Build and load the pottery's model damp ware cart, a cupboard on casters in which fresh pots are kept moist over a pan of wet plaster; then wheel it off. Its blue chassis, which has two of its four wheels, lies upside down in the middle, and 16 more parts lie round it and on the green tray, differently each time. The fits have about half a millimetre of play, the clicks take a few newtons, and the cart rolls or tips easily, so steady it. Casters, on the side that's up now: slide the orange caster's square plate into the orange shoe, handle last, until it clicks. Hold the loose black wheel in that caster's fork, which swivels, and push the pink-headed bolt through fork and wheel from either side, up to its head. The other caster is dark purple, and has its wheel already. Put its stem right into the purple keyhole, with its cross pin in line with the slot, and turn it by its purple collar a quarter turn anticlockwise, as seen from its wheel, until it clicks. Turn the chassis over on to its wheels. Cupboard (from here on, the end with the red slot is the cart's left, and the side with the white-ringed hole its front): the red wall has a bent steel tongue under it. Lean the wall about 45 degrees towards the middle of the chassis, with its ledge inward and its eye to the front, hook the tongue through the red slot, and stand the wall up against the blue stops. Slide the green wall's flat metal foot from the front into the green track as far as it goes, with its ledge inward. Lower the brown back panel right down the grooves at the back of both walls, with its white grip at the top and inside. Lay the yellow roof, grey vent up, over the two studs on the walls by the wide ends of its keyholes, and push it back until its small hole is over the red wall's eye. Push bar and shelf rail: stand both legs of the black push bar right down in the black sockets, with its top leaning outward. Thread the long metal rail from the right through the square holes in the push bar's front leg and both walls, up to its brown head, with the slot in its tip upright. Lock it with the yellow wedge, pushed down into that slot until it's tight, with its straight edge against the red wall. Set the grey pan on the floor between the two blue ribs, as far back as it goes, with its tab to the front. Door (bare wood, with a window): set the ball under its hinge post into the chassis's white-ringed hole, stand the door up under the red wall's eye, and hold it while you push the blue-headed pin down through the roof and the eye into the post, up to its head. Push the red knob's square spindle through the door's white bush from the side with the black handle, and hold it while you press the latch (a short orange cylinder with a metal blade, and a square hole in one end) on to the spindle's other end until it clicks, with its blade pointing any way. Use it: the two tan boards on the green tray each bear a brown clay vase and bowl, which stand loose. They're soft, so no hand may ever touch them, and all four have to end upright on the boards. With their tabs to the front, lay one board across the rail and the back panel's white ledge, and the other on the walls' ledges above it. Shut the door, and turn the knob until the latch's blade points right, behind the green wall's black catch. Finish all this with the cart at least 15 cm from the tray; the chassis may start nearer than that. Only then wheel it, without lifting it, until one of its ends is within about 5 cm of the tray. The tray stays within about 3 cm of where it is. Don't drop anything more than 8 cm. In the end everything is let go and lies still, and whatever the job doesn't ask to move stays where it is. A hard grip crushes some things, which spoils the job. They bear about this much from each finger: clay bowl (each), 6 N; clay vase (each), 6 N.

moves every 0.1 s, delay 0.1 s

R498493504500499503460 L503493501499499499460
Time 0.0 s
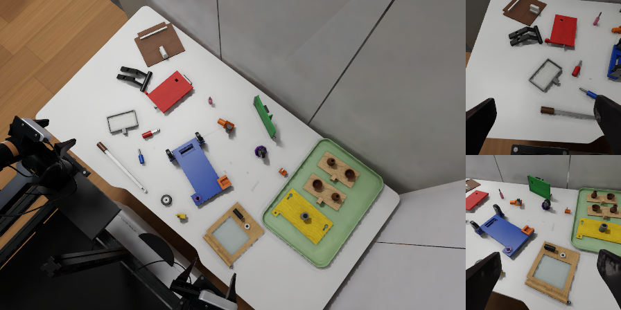C578 R487730228531550581592504462100 L378738317545569556581494442101

R496486507501498505460 L506485503498499497460
R493476514501497510460 L512473506496498495460
R492470519502497513472 L518465507495498492470
R492466528502497517485 L527458511491497489483
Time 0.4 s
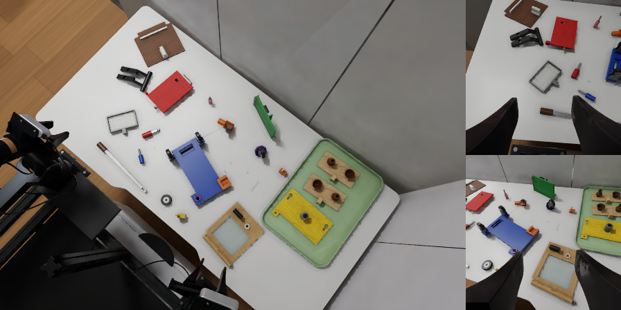C578 R486727229527552581593508464054 L378735318544570556582493444055

R493464534503497519495 L535453515488496487494
R497467538503498520500 L539457518486495487500
R500470538504499519500 L539464519485494488500
R501476534503500517500 L535472517486495490500
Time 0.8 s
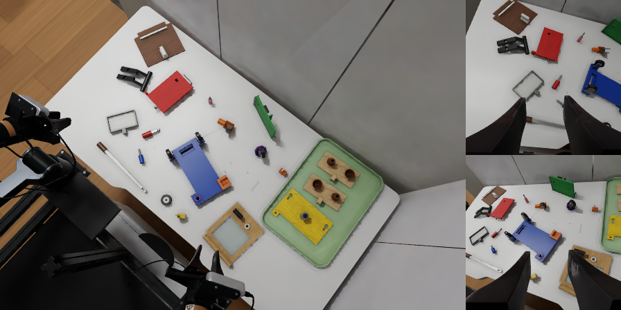C578 R484717239513556582590527467038 L387722322549572549583478448039

R502479535503501517500 L536478517485494491500
R503481539502502518500 L539481518484494492500
R503484534502502516500 L534485516486494493500
R505487537502503516500 L537489515485494493500
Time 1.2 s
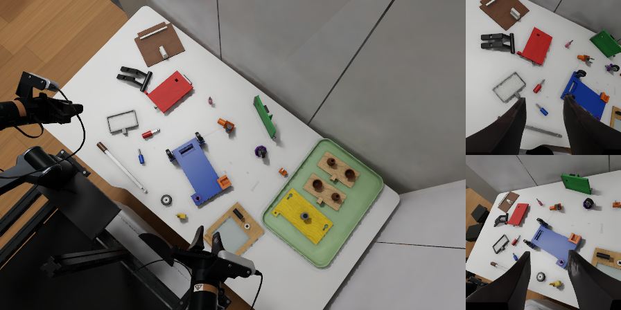C578 R484711251501557582582547467038 L399715329551577538584463460039

R506489540502503517500 L540491515484494493500
R506490535502503515500 L536493513486495494500
R506492537501504516500 L538497513485494495500
R507495540500505517500 L541500513483494496500
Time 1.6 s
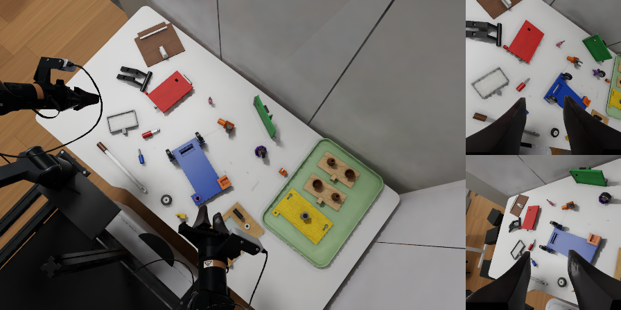C578 R485710261493557582572559465038 L408714333552580529585455472039

R507496535500505515500 L537500511485494496500
R507500536500505516500 L538503510485494497500
R507502539500505516500 L540507509484493498500
R507501536500505514500 L536506507486494497500
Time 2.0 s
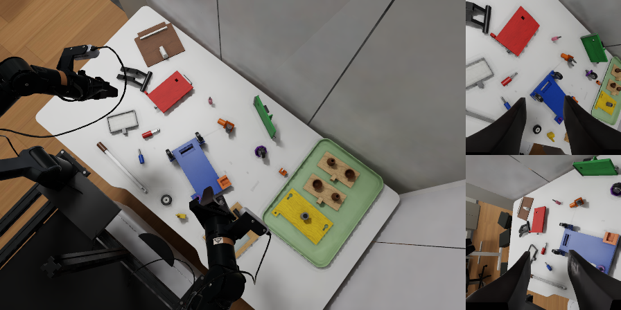C578 R488711273486557581557571459038 L420716338550585517586451487039

R507505537499506515500 L537510506485494498500
R507508538498507516500 L539513506484493499500
R507507535499506514500 L538512506486493499500
R507511535498507514500 L538516504485493500500
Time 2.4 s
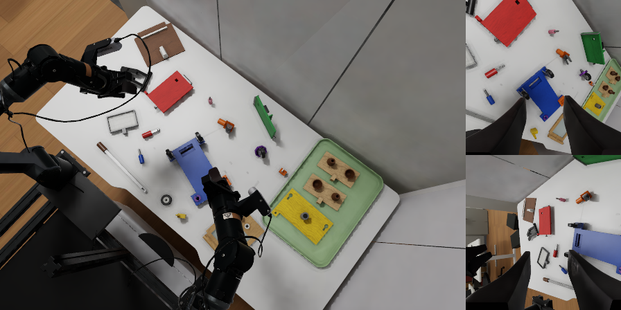C578 R490715285481558579541578453038 L431721340548587506588452502039

R507513537498507514500 L538518503485493501500
R506514535498507514500 L537518502486493501500
R506517535497508514500 L536522500485492501500
R506520535497509514500 L535524499485492502500
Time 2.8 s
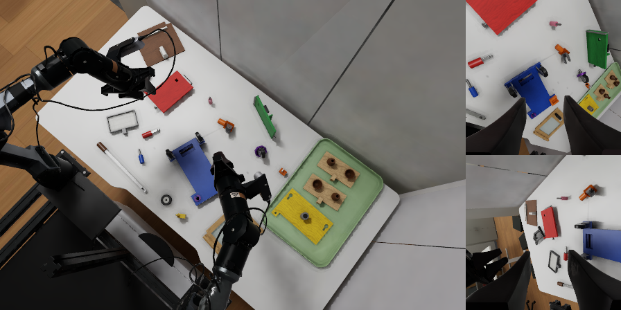C578 R491721296478558578525581446038 L442729342545589496589456516039

R507520534497508513500 L535524499485492502500
R507524533497509513500 L534526497486493503500
R506526532496509513500 L533528495486493503500
R505528532496509513500 L531530494486493504500
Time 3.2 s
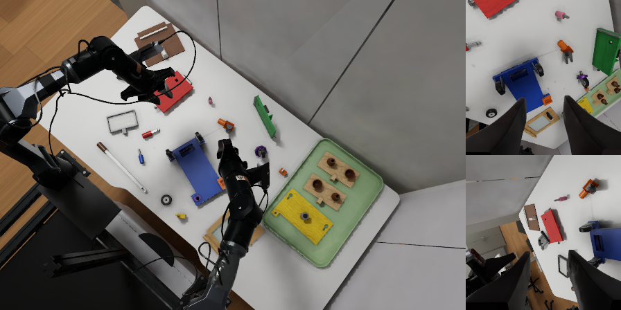C578 R493730306476560577507580440038 L451738342540590485589465529039

R505530530495509512500 L529533492486493505500
R505532528496509511500 L527534491486493505500
R505533527495509511500 L525535490486493506500
R504522519497507507500 L518523492490495504500
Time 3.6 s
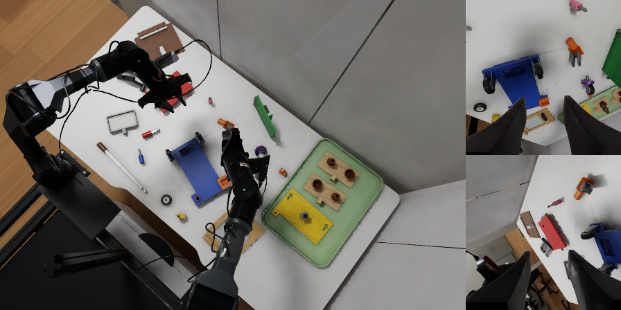C578 R494740314475561575493576435038 L458749341536590476589475539039

R504523517497506506500 L514523490491496504500
R504527517497507507500 L512526488491496505500
R504534519496508508500 L513533486489496506500
R503525514497506505500 L511525488491497504500
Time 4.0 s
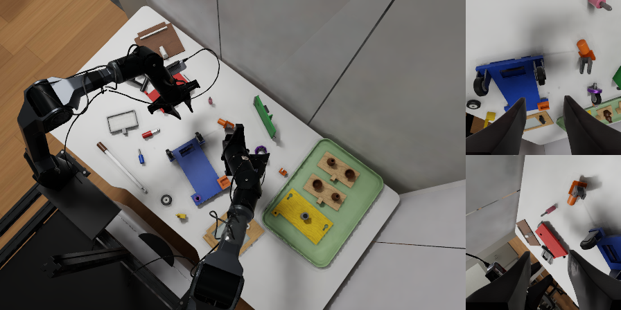C578 R495752319476564573479570432038 L462761338530590468588487546039

R503526512498505504500 L510522489492497503500
R503529512497505504500 L510521489493497503500
R504536513496506505500 L510525488493497504500
R503538512496507504500 L509525487493497504500
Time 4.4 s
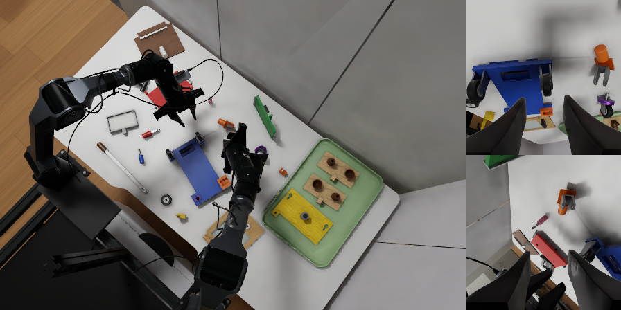C578 R495761322476566572471566430038 L464769335526589462588495548039

R503533510497506503500 L509521488495497502500
R502527509497505502500 L509515490496497501500
R502517507499503502500 L508510492498498500500
R501513508499502501500 L507508493
